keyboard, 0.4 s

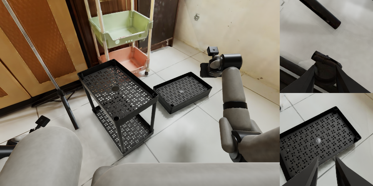R 339 451 594, 3 71 71, 100 0 -4, 26. L -445 657 332, 26 79 56, 90 0 -43, 30. Base. Camera 741, 0 71 70, 100 0 0

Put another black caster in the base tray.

L> a2 s2 x30
